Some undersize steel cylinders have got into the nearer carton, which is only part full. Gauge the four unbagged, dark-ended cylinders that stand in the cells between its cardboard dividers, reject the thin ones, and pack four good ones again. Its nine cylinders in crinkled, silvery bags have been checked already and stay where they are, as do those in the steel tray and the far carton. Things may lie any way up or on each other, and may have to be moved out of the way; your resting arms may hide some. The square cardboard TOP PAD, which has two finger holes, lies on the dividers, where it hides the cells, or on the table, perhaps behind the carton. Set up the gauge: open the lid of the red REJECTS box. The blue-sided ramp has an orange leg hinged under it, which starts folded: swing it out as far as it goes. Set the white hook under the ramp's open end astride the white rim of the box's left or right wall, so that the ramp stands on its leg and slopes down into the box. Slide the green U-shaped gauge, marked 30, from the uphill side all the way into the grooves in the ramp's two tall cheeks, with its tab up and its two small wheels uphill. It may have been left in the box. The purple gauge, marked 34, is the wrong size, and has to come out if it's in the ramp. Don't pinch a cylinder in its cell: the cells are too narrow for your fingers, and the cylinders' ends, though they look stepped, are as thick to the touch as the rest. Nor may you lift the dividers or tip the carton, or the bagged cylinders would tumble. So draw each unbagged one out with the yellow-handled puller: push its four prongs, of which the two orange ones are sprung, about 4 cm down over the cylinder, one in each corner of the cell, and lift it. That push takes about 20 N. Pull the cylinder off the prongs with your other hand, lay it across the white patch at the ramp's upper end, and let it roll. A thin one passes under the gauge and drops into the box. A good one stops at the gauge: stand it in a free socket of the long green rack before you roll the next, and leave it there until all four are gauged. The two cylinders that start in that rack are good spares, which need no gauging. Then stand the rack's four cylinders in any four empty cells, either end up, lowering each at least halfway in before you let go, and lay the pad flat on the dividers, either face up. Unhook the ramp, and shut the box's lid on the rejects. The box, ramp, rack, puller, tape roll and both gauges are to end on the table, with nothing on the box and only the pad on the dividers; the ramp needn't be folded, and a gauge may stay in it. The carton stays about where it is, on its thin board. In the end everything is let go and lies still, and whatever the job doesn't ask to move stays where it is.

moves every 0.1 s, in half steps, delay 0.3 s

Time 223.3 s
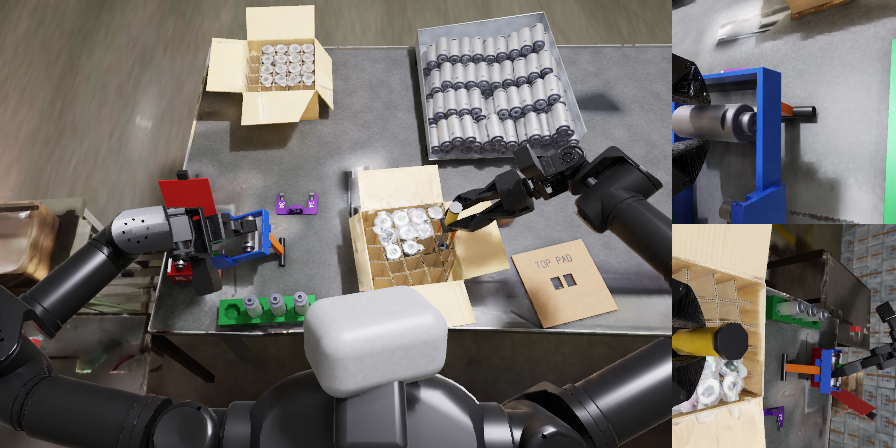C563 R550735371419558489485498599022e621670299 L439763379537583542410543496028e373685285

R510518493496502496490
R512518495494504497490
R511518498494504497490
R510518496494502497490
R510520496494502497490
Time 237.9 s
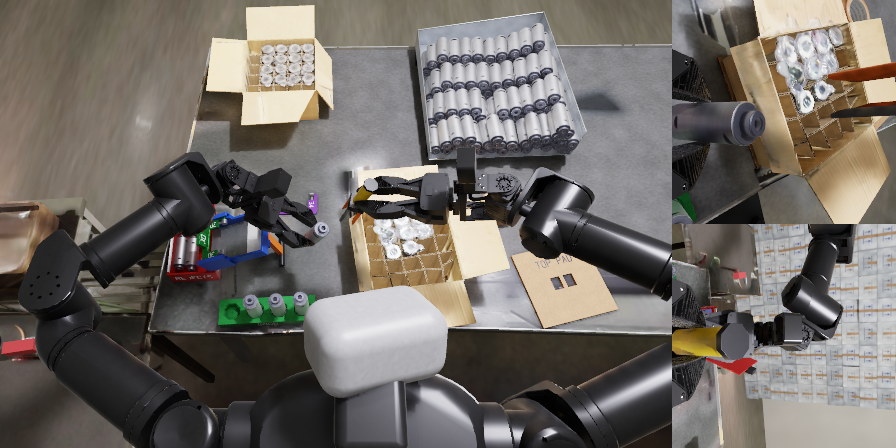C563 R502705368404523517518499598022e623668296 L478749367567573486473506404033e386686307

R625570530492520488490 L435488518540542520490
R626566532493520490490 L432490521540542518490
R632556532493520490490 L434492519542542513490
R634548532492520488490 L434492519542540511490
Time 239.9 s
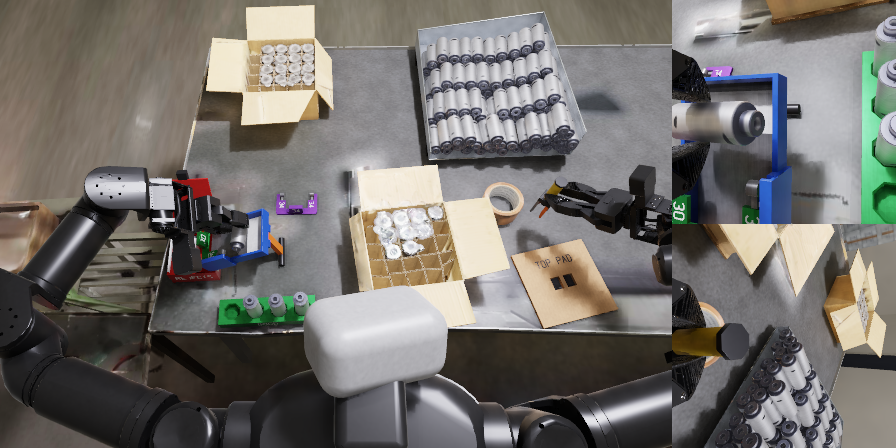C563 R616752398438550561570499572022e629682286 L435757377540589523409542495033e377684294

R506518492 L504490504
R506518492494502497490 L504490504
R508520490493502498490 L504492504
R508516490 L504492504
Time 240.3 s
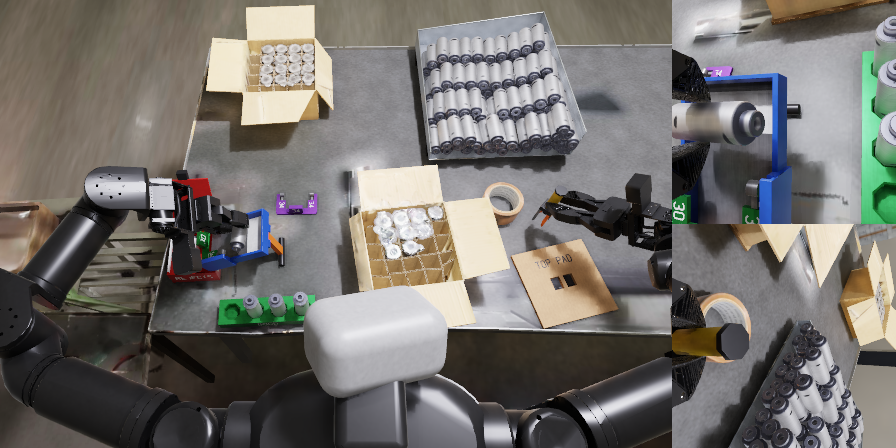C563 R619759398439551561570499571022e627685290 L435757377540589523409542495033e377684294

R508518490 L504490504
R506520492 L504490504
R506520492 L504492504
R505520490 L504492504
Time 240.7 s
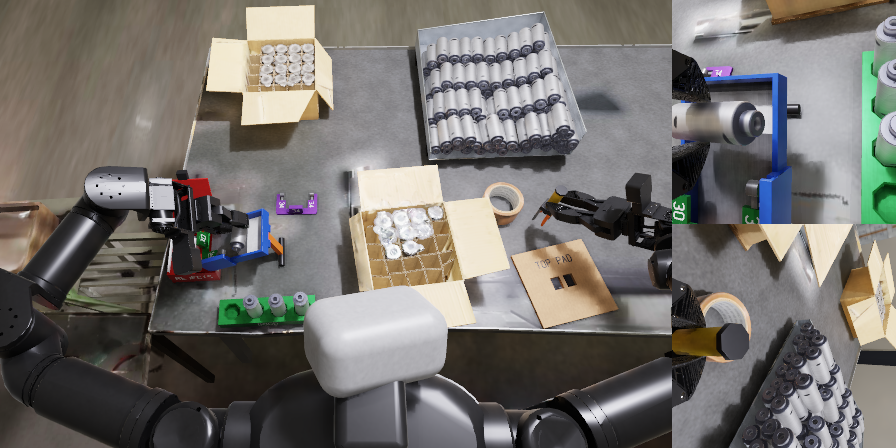C563 R619759398439552561570499571022e627685290 L435757377540589523409542495033e377684294

R506518489 L504490504
R506518489 L504492504
R508518490 L504492504
R506518492 L504490504
R506518492 L504490504
R508518490 L510496508503500497490
R508518490 L515500511504498496490
R505514493 L515506508
R505514493 L514510506
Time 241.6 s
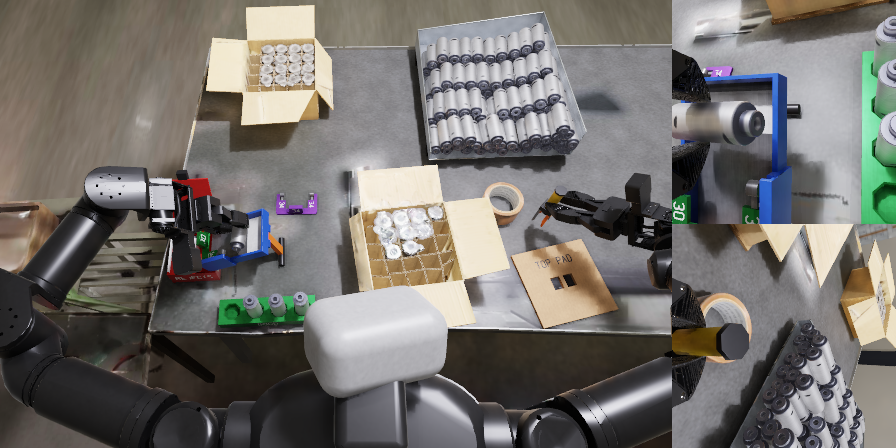C563 R619760398439552560570500571022e627685291 L435757377540589523410542495033e377684294

R505514493 L510508508504500499490
R505514493 L512506508507498499490
R505514493 L510504505513496499490
R503510494 L510504502516494499490
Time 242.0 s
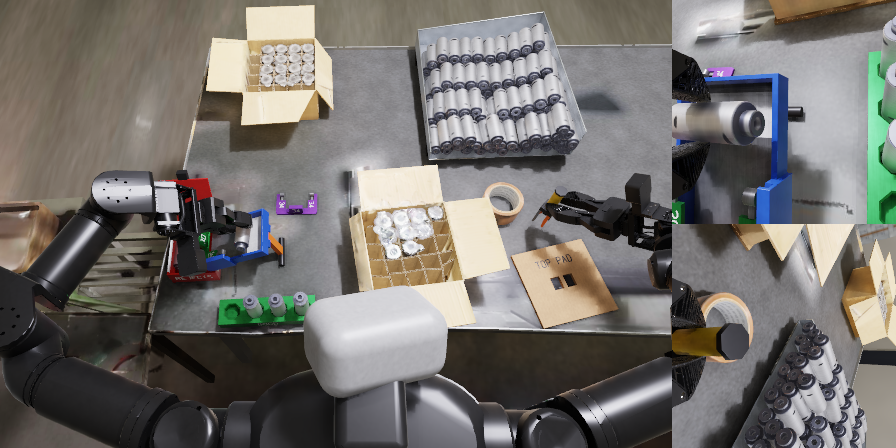C563 R619760398440552560571500571022e627685291 L437760379541588525410543495033e377685293

R502504496 L510502499516494499490
L510500499516494499490
L507498499510496499490
L506496497
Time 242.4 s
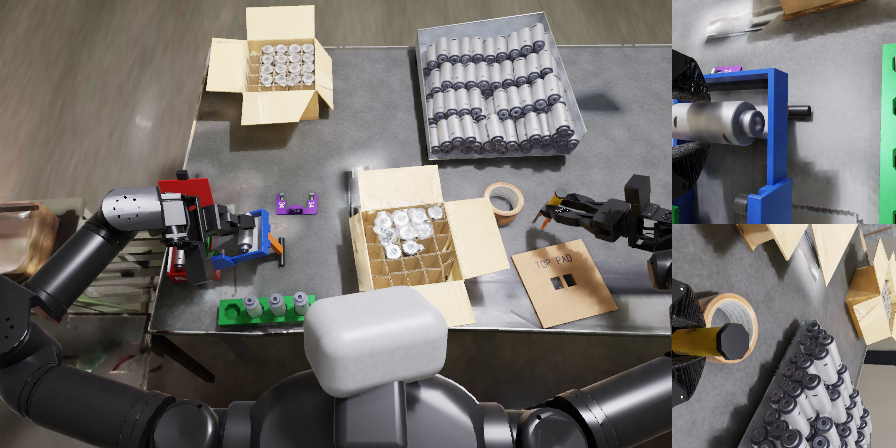C563 R619762397440553560571500571022e627685291 L438762380539585534410543495033e375686289

L504494504
L504492504
L504492504
L504492504
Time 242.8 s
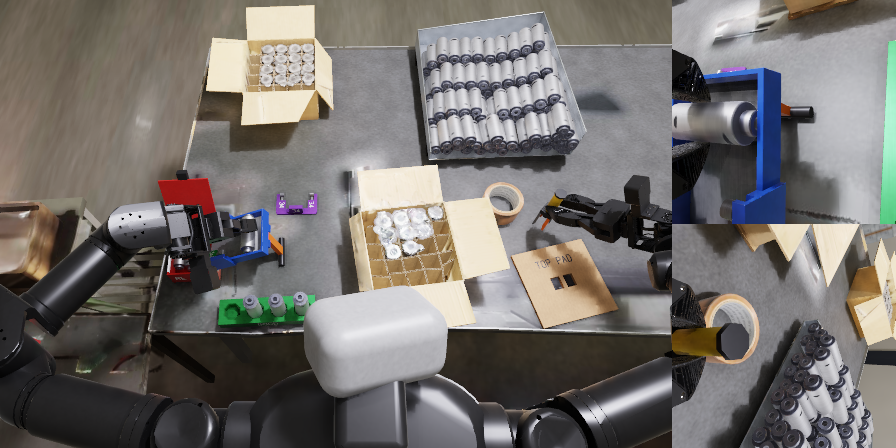C563 R619762397440553560571501571022e627686291 L439763379538584540410543495033e374686286

L504494504
L504494504
L501494504
L501494504
L503494503
L503494503
L501494504
L501494504
L501494504
R500516500504500502490 L501494504500500500514
R500534500507500505490 L501494504500500500508
R499546496 L504494504501500499506
R500544494500500503490 L504498502
R499528499 L504498502
R499528496 L504498499
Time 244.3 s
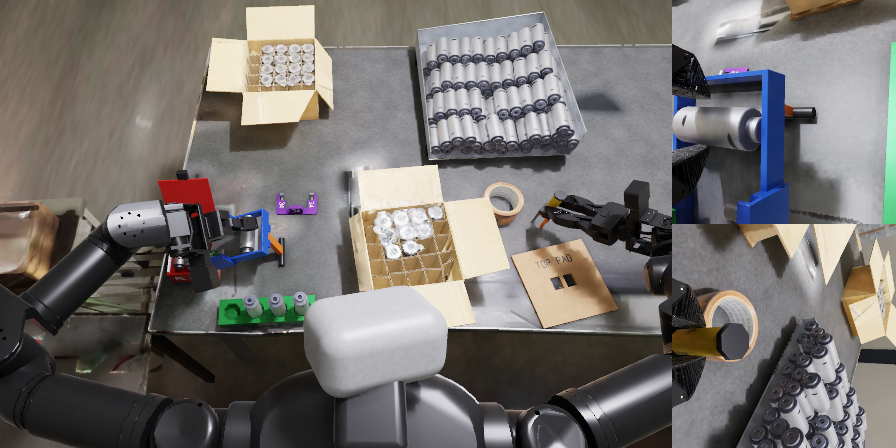C563 R619765397439550561571499571022e625689292 L439762380538584540410543495039e374686286

R499512499 L496482498
R499506499 L487464498
R497506497 L479458500501500501505
R497506497 L475462499501500501505
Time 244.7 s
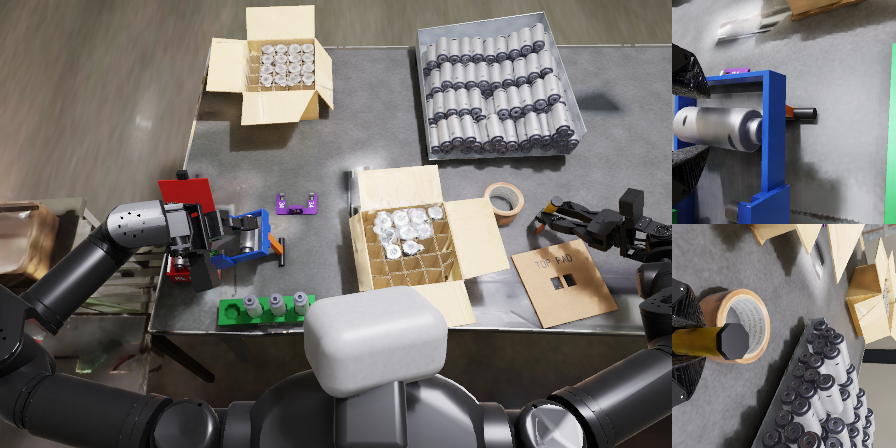C563 R620770397439549562571500570022e623694295 L439762379538584540410543495040e374686286

R499506499 L464488487500500506500
R499506499 L451508479499500511500
R497506497 L456518475497502511500
R499506496 L466516477497502508500
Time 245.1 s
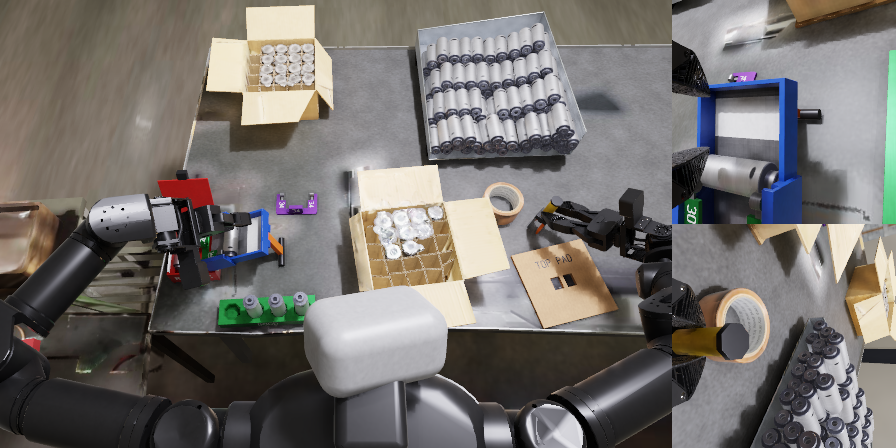C563 R620770397439549562571500570022e623694295 L435755378538584540410543495043e373684283

R499506496 L479510489
R497506497 L493504495
R499506496
R499506496
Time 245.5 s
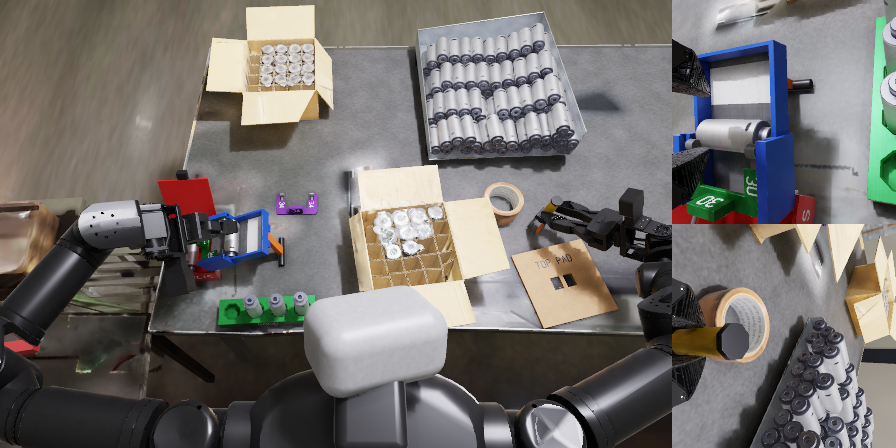C563 R620770397439549562571500570022e623694295 L427757375533586538407537495044e371683280

R499506496
R499506496
R499506496
R497506497
R497506497
R497506497
R497506497
R497506497
R497504497
R497508497 L503520497500500503500
R497510497 L505540493501500507500
R497510497499500499529 L509552489498500507500
R499510496499500499529 L510550491497500506500
R500504497499500501525 L510540499
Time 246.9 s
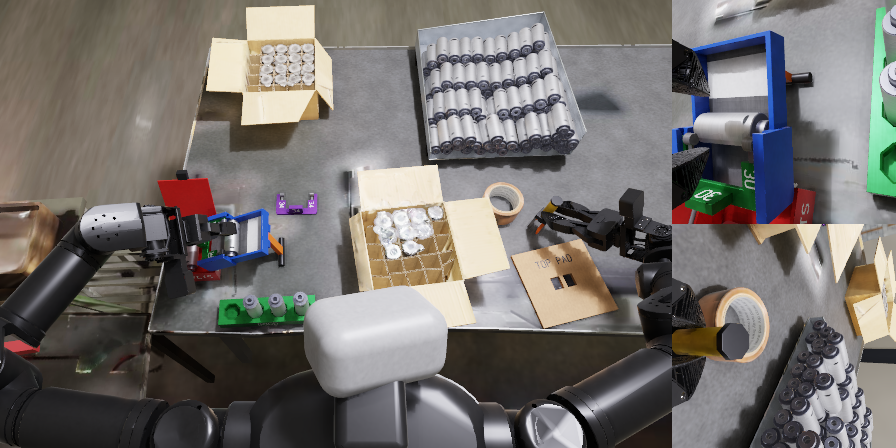C563 R620770397439549562571500570022e623694295 L426760374530587539406535496044e371683279

R504492504501500501511 L510532505
R503492506 L505516506500500500460
R503492506 L501506501500500500460
R501492507 L500502500500500500466
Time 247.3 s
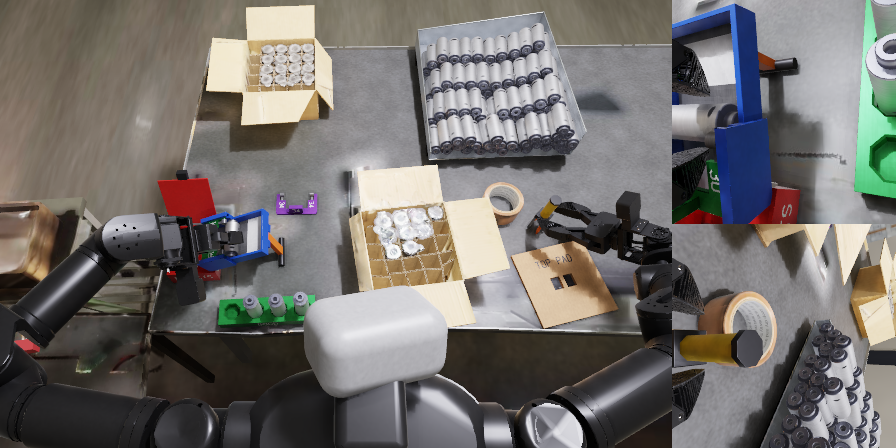C563 R619772396438550561571501571048e623695295 L428768374527588538405531495044e372685281

R501490507 L503502500499500499468
R501490507 L503502500499500499468
R503490506 L503502500500500500468
R513476494
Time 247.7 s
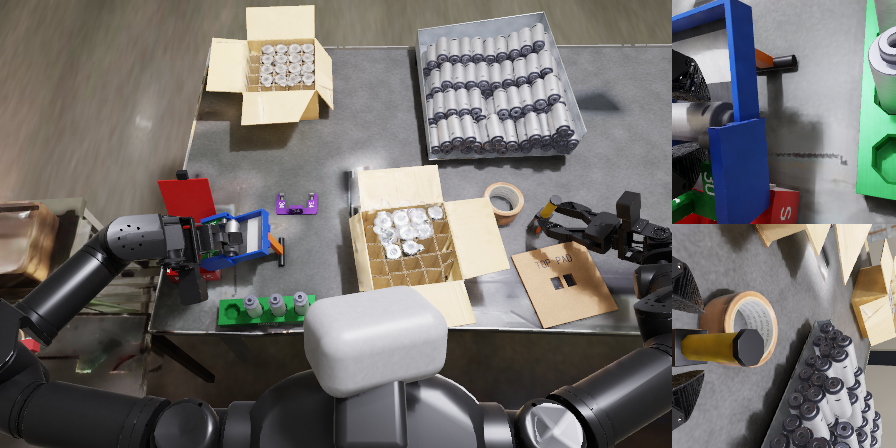C563 R619773396438550561571501571050e623695295 L428770374527588538405531495032e372686282

R526462481
R538452474501504499471
R536454468500506497471
R526474463492514491478 L513494502
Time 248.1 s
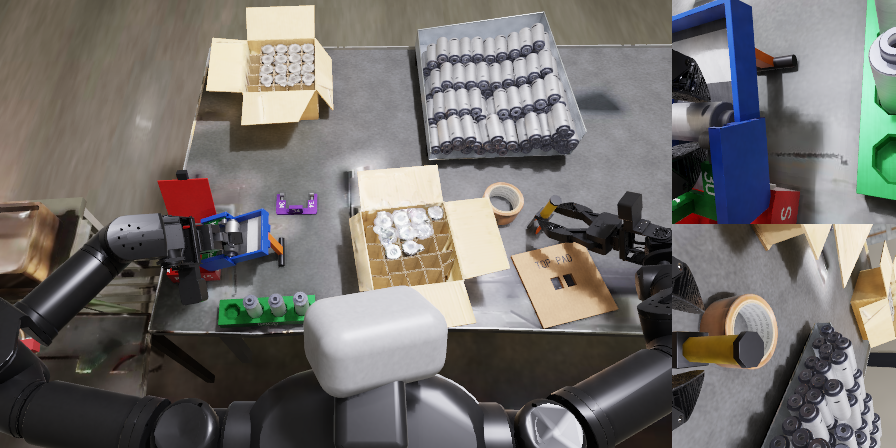C563 R621770393438550561570501571050e625693292 L428770374527588538405531495032e372686282

R516496458484520482492 L522486504
R501504450478526479500 L522474504
R498506450476532479500 L519464507
R491486478488518489500 L507472510
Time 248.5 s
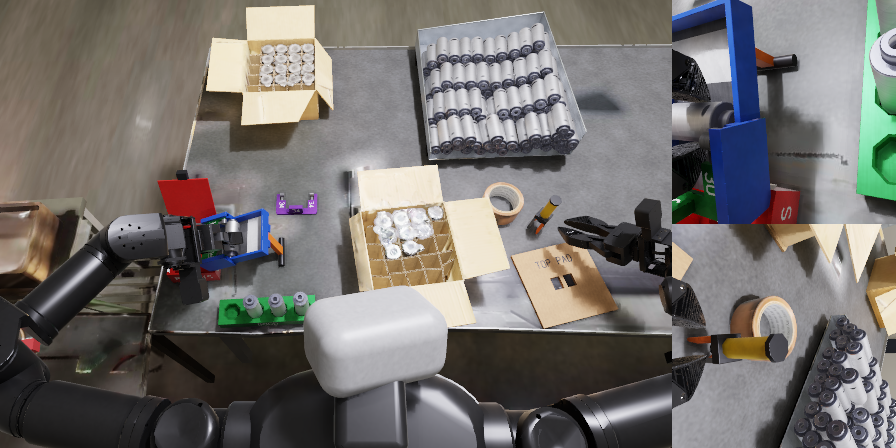C563 R628770384447560560576501565023e630686280 L428770374526589538405530495032e372686283

R490488480485518489500 L495460510
R507520448468532480500 L485444508
R497522440467532484500 L483436505500494497490
R494516449468528489500 L486442499497490497490
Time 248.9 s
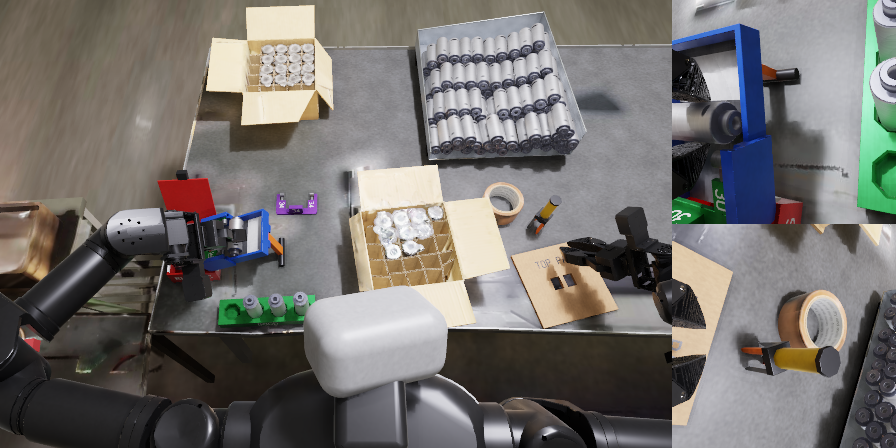C563 R629775373468577555587501550022e634685263 L431766374527589537405530496032e373685283

R499512463475520490500 L494450470485478495490
R499504482486512494500 L498452448475466493490
R499498496494506497500 L502458431468458491490
R498494504 L502460425465454491490
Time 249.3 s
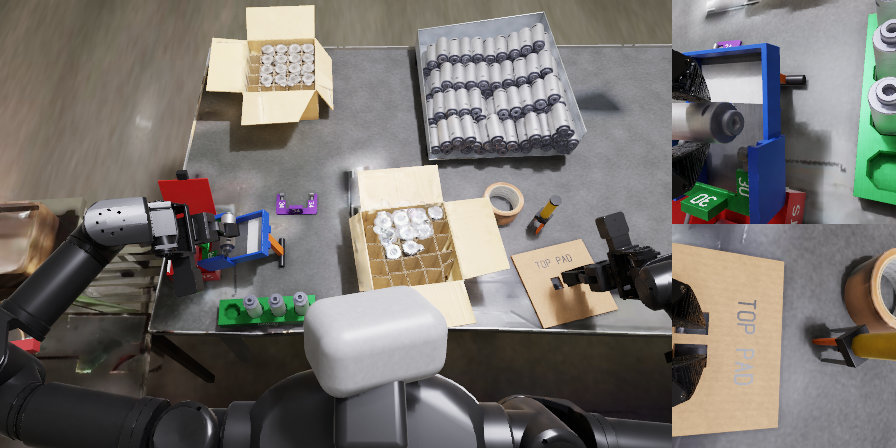C563 R631782359489592537596501528022e634685262 L429756371526591534406531488032e372683281

R500492508 L504472424465456486490
R501494507 L503482429465456483490
R501494507 L500492438466454480490
R501494507 L503494443469454477490
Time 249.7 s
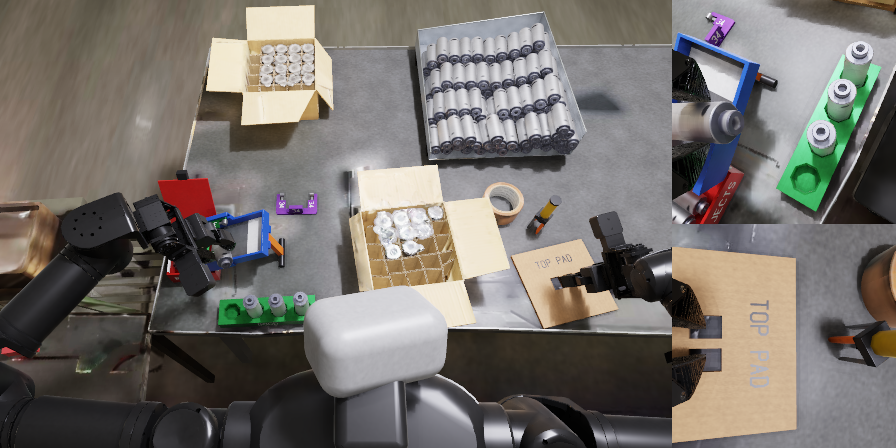C563 R630783356492594532597500525022e634683265 L429749354525596515419529448032e370682273

R501494507 L500496452472452475490
R500494508 L501498456472452472490
R498494507 L502498466475454469490
R500496503 L500498473476454468490
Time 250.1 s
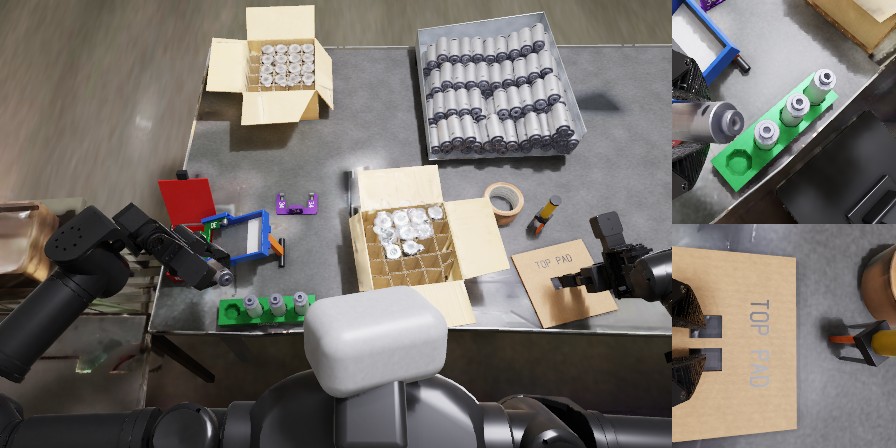C563 R631783356492594532597500525022e634683265 L430748343536593503443524421032e369681265

L499502484479452465490
L500506492481452464490
L499534499485454462490
L497560503489454461490
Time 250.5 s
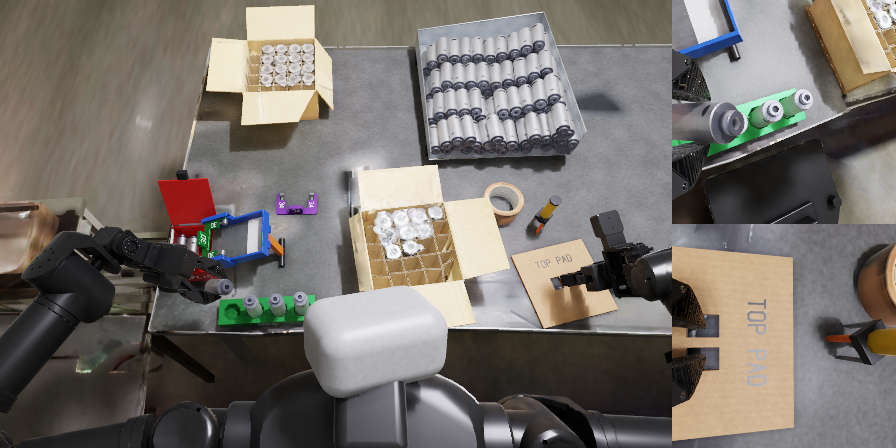C563 R631783357492594533597500525022e634683265 L431748336556583502478516404032e369681255

L497584500489456461490
L499594501492460464490
L500576497493472474490
L500552494494482484490
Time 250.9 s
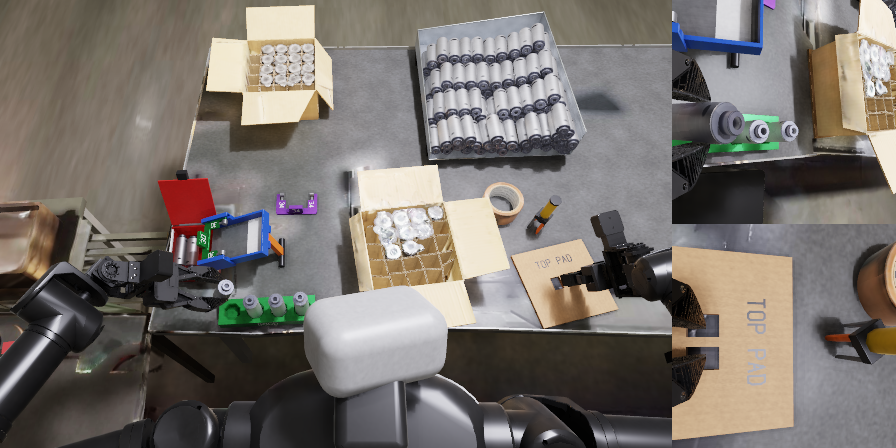C563 R631782357492594533597500525022e634683265 L432756337574565517515509402032e369682248

L501520501498490491490
hold
L503492506
L501492507
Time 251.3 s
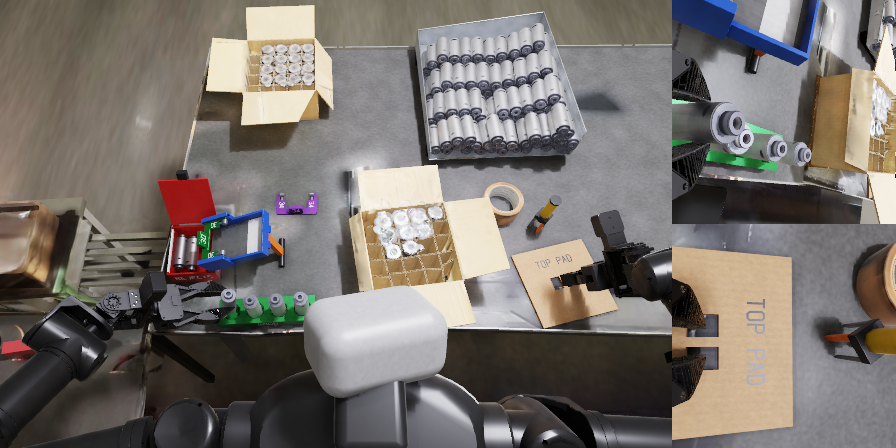C563 R631782357492594533597500525022e634683265 L432769337579554529534500406032e369684250

L503492506
L503492506
L503492506
L503492506
L503492506
L501492504
L501494504
L501496501
hold
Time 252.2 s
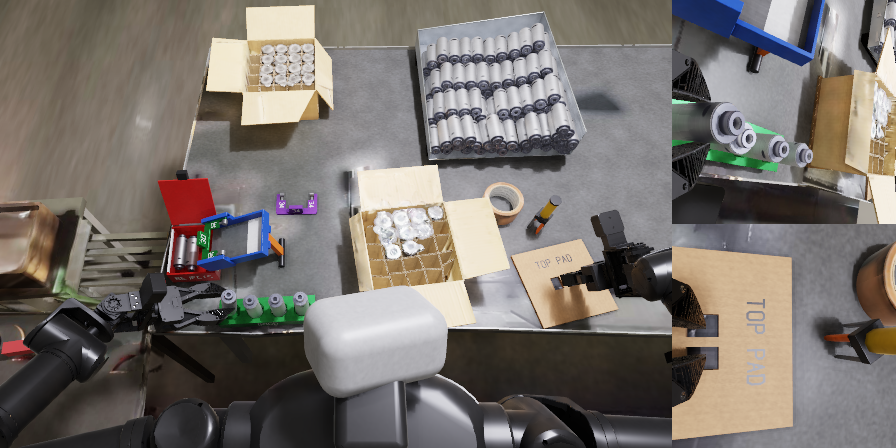C563 R631782357492594533597500525022e634683265 L432770337580553529535500406032e369684250

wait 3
L500508500501500501490
L501518499500500506490
L502524496
L504522496
L504516499
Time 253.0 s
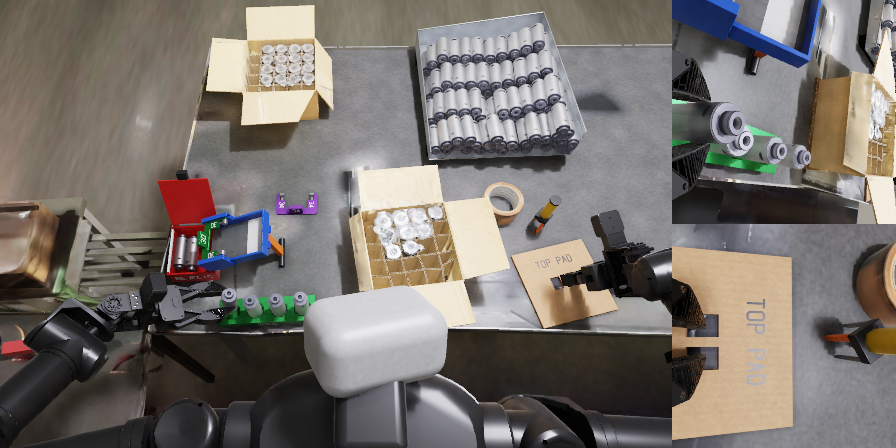C563 R631782357492594533597500525022e634683265 L432770337579553530535501406032e369684251

L504512499
L506508500
L506508500
L503508500502502493490
